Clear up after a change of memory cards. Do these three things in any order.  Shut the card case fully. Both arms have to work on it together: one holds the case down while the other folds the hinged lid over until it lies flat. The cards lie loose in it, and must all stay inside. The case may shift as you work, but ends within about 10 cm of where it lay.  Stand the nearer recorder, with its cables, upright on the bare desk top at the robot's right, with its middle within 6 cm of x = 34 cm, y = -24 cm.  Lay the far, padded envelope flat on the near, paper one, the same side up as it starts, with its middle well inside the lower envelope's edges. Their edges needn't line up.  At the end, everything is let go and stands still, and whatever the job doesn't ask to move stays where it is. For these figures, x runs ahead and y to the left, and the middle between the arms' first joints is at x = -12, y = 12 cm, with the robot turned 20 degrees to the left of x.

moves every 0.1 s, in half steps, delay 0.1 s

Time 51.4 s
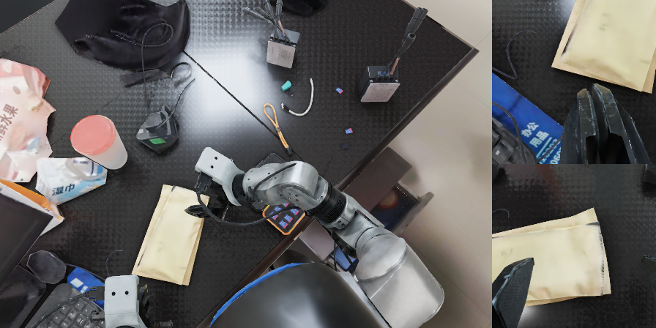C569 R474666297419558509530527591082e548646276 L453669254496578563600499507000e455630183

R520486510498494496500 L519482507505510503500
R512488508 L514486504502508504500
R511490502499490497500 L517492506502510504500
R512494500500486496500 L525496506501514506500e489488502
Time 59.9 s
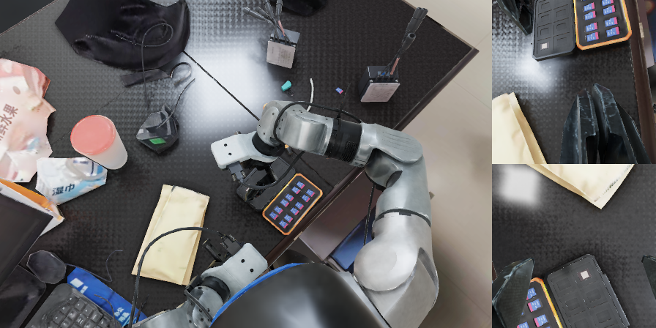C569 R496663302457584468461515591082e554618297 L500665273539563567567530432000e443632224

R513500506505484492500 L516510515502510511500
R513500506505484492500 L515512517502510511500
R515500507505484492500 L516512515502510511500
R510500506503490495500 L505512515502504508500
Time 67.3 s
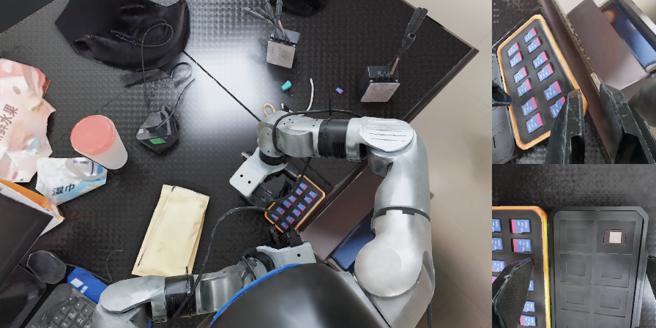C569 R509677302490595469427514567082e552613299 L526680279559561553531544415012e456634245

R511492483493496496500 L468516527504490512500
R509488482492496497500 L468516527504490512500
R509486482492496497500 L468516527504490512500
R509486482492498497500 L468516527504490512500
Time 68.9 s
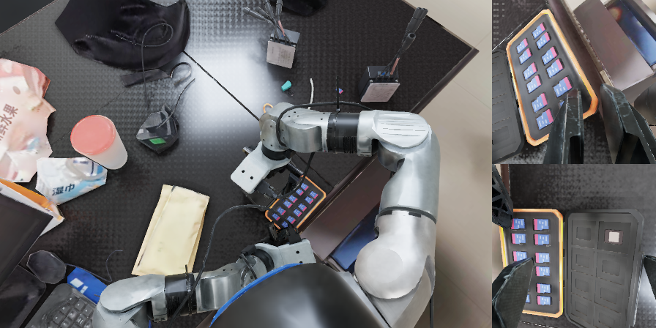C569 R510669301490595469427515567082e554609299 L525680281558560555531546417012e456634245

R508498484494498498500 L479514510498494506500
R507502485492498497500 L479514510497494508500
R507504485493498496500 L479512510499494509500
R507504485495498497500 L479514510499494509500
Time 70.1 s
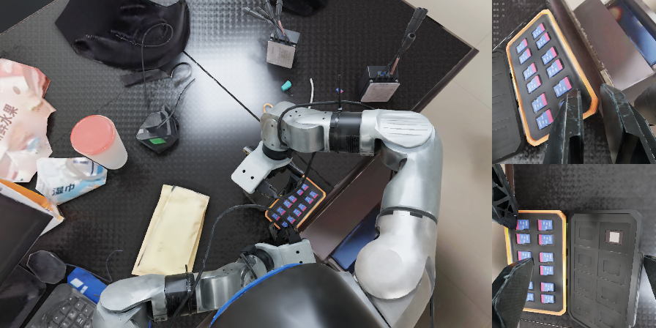C569 R511668300490594469428515567082e555608298 L525680281558560555531545417013e456634245

R508504488495498497500 L479514510499494509500
R508504488495498497500 L479514510499494509500
R514500483500498504500 L480514509499494509500
R518496479502498511500 L480512509500494507500
R519492474507496519500 L480514509499494509500
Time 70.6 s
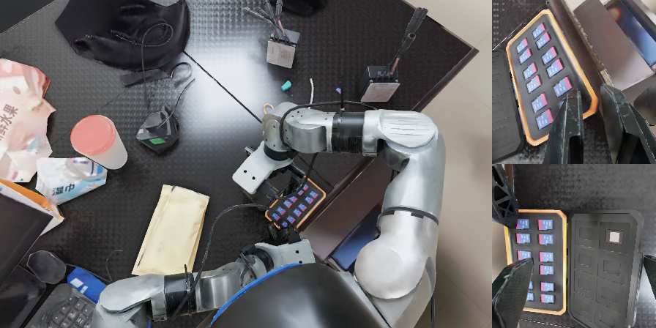C569 R511668300486595471427510568082e558607297 L525680281558560555531546417013e456634245

R518492471509496520500 L480514509499494509500
R517492470508496521489 L481514507499494509500
R516494472508496521489 L481514507500494507500
R516496472508496524486 L482514505498494506500
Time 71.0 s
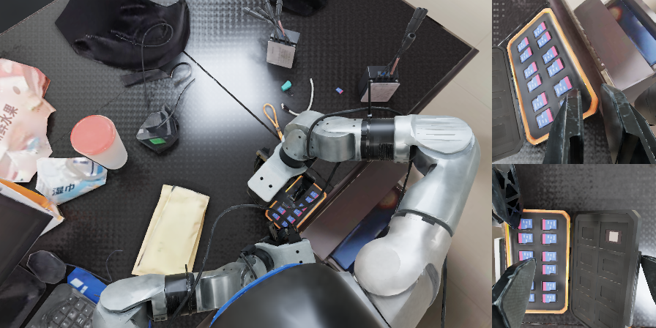C569 R513665299472594480427492568073e566603293 L525680281557560555531546417013e456634245

R517500470508496524490 L485514505498494506500
R517502470509494523487 L485514505497496508500
R518504471508492521491 L486514503497496508500
R518504471508492521488 L486514503497496508500
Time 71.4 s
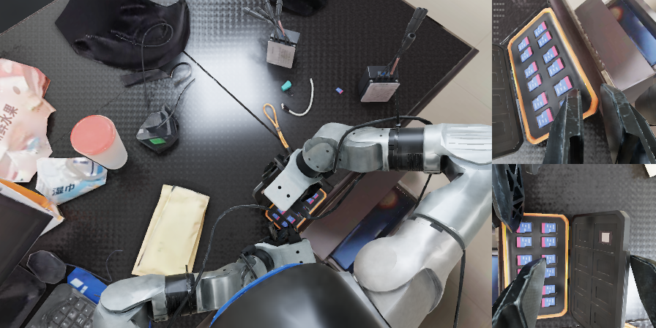C569 R515663297456589488429474566059e573599288 L525680281557560556532546417013e456634245

R518506471507492523491 L486514503498496506500
R518506471507492523487 L486514503498496506500
R518508471507492523490 L486514503498496506500
R519510470505490525487 L486514503498496506500
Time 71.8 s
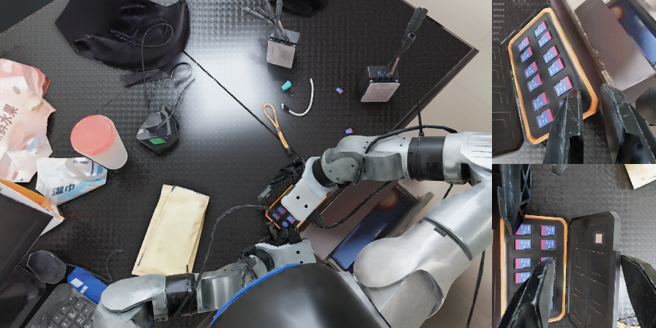C569 R517662295442581494434457561044e576596284 L525680281557560556532547417013e456634245

R521512471505490525491 L486514503498496506500
R521514471504488524487 L486514503497496508500
R524514470504488524490 L487514501496496507500
R524516470502488523489 L487514501496496507500
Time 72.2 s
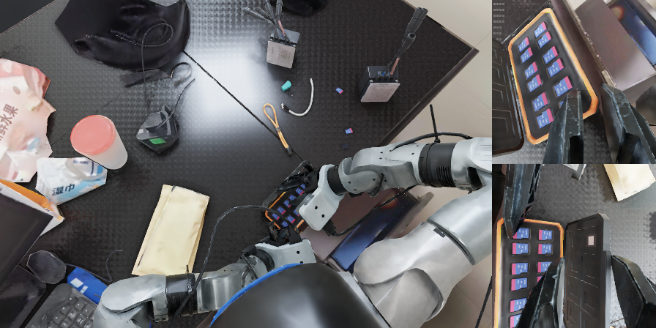C569 R518662293428569497441441555029e578596282 L525680281557560556532547418013e456634245

R526518471501488520493 L486514503497496505500
R522520476501492510495 L489502498497498505500
R522518481 L494492494497498505500
R518516487 L498482492497498505500
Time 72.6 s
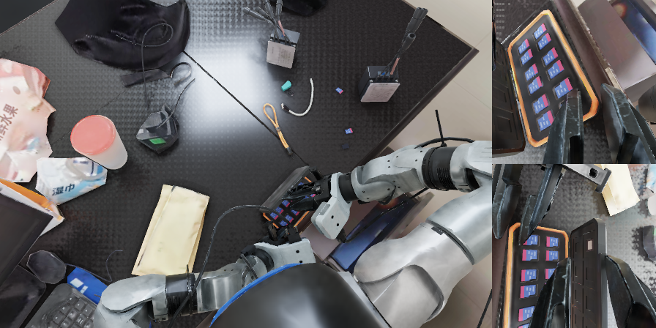C569 R520663290421561493444434550023e578597282 L523680282553562558531549419013e456634246

R513512491 L506476490
R512510493 L504470486498504496500
R514510493498500499500 L499468483499508494500
R514510493 L497470479499510494500
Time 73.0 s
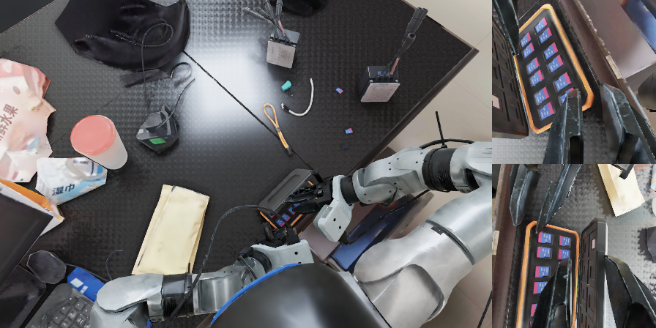C569 R520664290421561493444434550022e578597282 L520677280551564557530549418013e454632246

R514510490 L499472476497512493500
R512510489 L500472474497512493500
R511510490 L507476478497510493500
R511508490 L506476480496512495512
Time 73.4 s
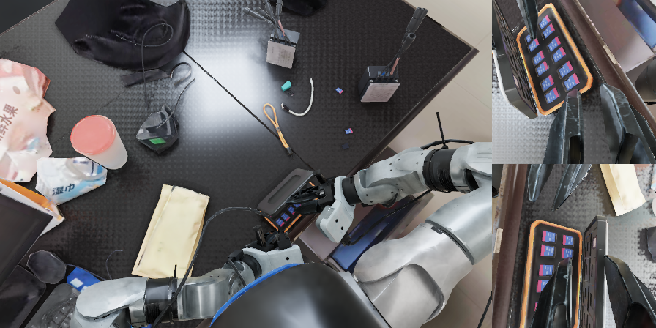C569 R521664290421561493444433549022e578598282 L517673277553565554526548417013e450628244

R511508490 L499474480498512496512
R513508491 L494470480498514496507
R511508490498500499500 L498470477496514495500
R513508491 L498472477496516495500
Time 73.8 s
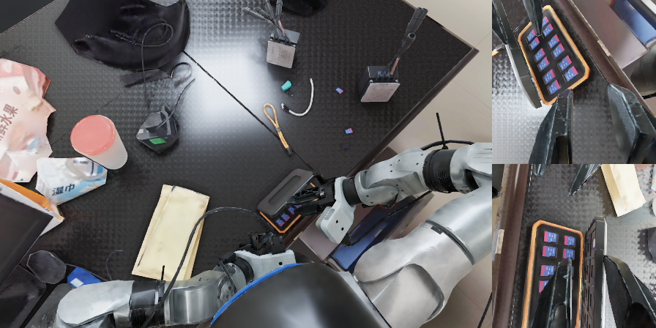C569 R521664289421561493444433549022e579598282 L514670274555566550521548415024e446623242

R513510491 L498472477496516495500
R511510490 L497470479496516495500
R511508490 L504476486499512494500
R512508489 L504476486499512494516
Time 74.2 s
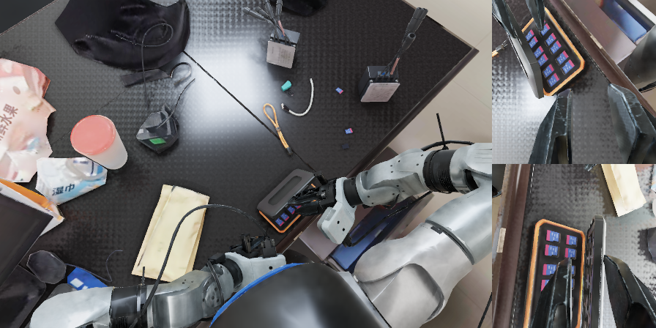C569 R522665289421561493444433549022e579598282 L511667272558568545516545412024e443617240

R512510489 L502472485498512496516
R515512488 L497466486499514497508
R515512488 L499466483498514496500
R515512488 L498466485498514496500
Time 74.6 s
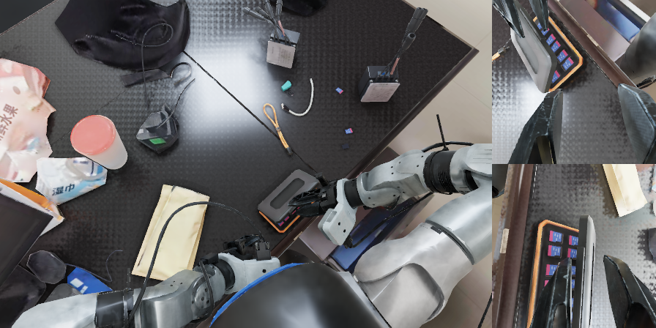C569 R522665288421561493444433549022e579598282 L508663270559569541511544411039e440612237

R513512487 L500466486499516497500
R517520485 L505474489500512496500
R522528481 L512484493500508496500
R525534480 L512490496500506496500
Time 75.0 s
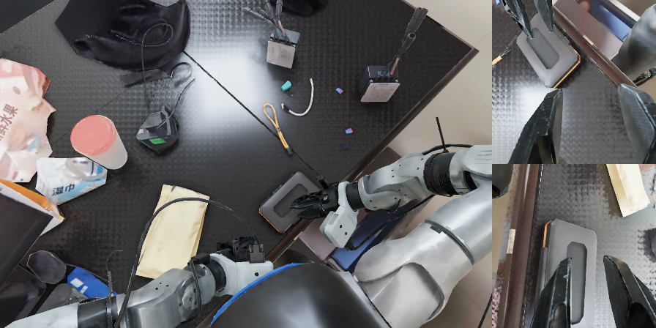C569 R523668287421560493445433549022e579600282 L507659268561570538507543410039e439608234

R524536482 L510492499
R519526486 L508492498
R524518482 L509492501
R531514474 L509492501e504486509
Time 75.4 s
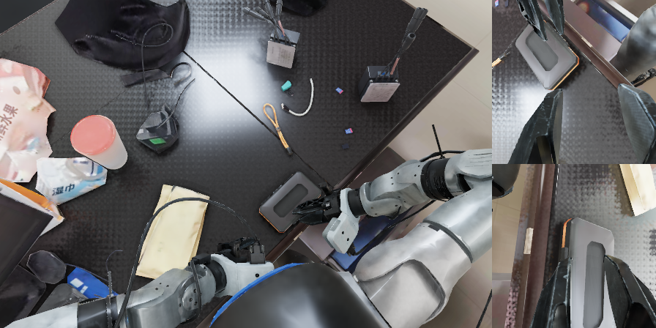C569 R525671286420560493445432549022e579602282 L507659268561570538506543410039e439608234

R529512473 L509492501e504486509
R531504474 L508496498
R531498470 L509498496496500495500
R533496467 L508496498
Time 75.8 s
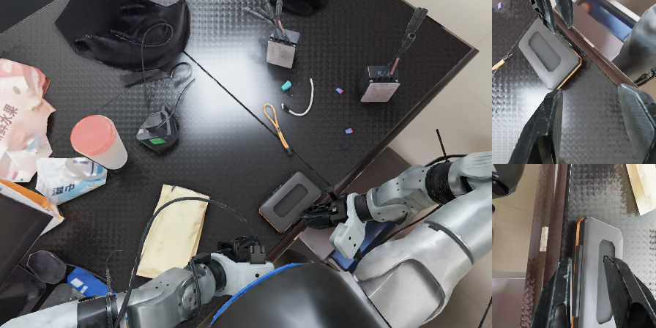C569 R529672283421561494444433549022e580601282 L507659268561569538505545411039e439606235

R526488478496500500511 L507492497499502494513
R521482490496500500511 L502488497500502496513
R517478492494498498507 L503484495500502496507
R517476496494500498520 L504484490499504497519e499480497
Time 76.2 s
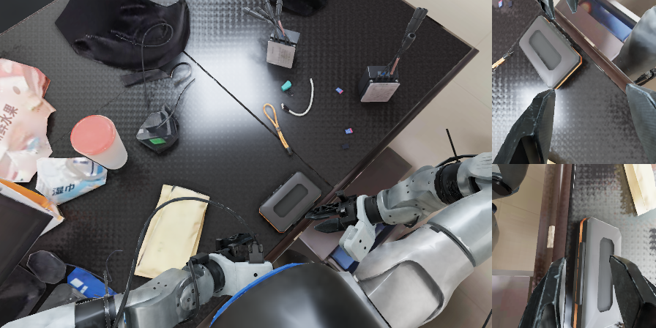C569 R532669283421560493444432548032e580597280 L506658268561569539506544411051e439605234

R516474501496500500519 L504484490498504496519e499478497
R516474501496500500510 L505486489496502495510
R515476502 L505486489497502493500
R513480501494502498500 L505488492
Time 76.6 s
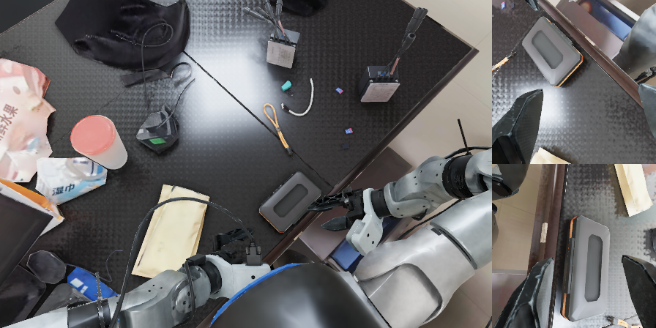C569 R533664284420560492444432547051e579594279 L505656267561569539506545411069e438602232

R513482501494504498519 L504490493498502496513
R515482502497504498519 L507490493498504496513
R515484502497504498510 L506490494499502497507
R513486501 L506490494
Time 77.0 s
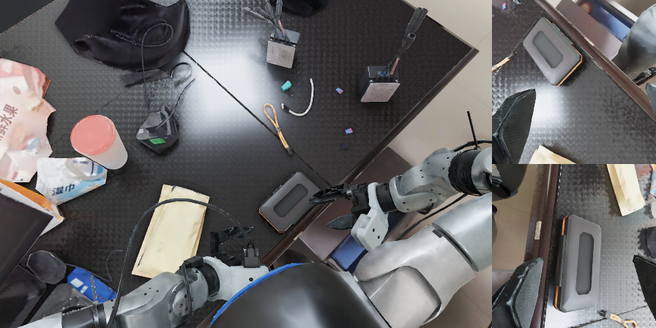C569 R534660285420560492444432547069e579591278 L504655267561569539506545411081e438601231

R512488500 L508490495
R513488501 L506492499
R512488503 L506492499
R511490502 L504492498e503482502
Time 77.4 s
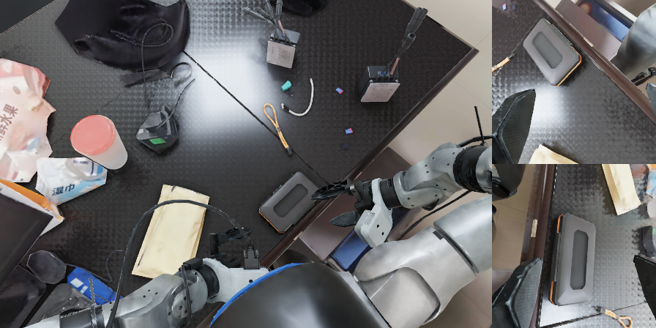C569 R535658286420560492444432548069e579589278 L504654266561569539506545411081e438600230

R512492500 L507492497e502482504
R512494500497504498513 L508496495496502495500
R512494500498504496513 L508498495496502495500
R512492500497504498507 L508496498497502493500
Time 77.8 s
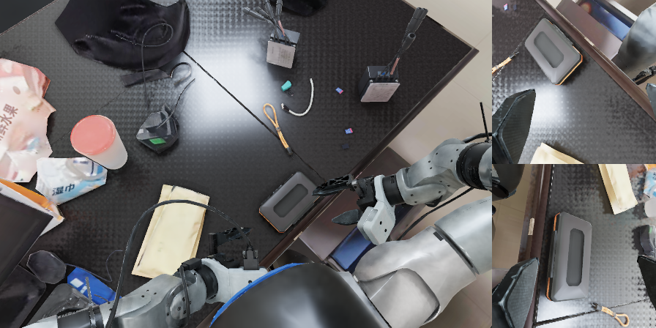C569 R535656287420560492444432548080e579588277 L504654266561569539505545411081e438599230

R512492500 L506498499
R512492500 L506498499
R512492503 L506498499e505488508
R512492503 L507498497e505488510
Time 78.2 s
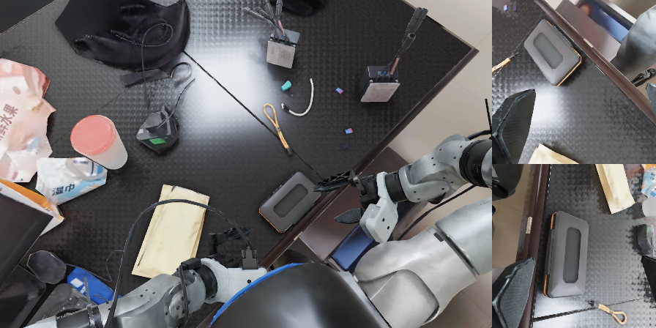C569 R536654288420560491444432548081e579587277 L504654266562569538506544410081e438598230

R511492502 L507498500
R512496500 L507498497
R510498499 L507496500
R510502499 L506496502
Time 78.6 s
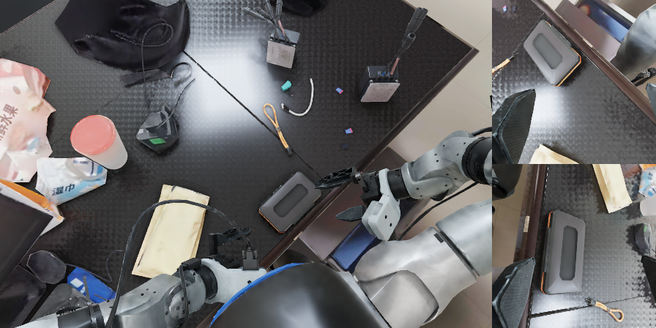C569 R536653288420559491444432548081e578586276 L504654266562569538505545411081e438597231

R508502498 L507496500
R509502496 L507496500
R509502496 L507496500
R509502496 L507496500
R509502496 L507496500
R509502496 L504496500
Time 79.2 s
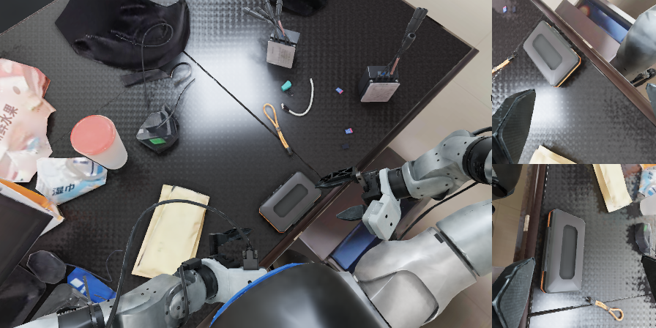C569 R536653289420560492444432548081e578586276 L505653266562569538506544410081e439597231

R509502496
R508504495
R507504497
R507504497
R508504495
R507504497
R507504497
R507504497
R507504497
R507504497
R507504497
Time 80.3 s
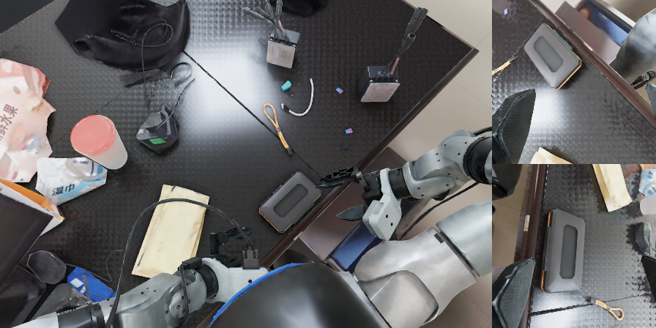C569 R536653288420560492445433549081e578586276 L505653266563568537506544410081e439597231

R506502499
hold
hold
hold
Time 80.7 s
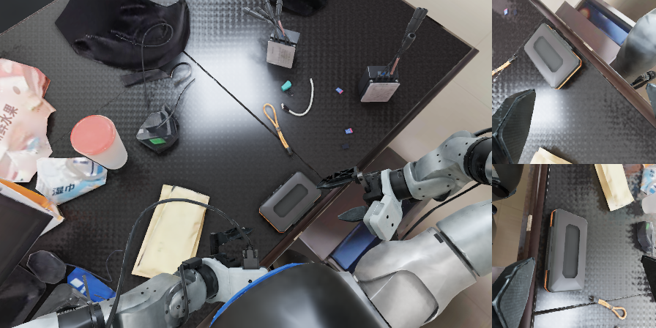C569 R537653288421560492444433549081e578586276 L505653266563568537506544410081e439597231

done
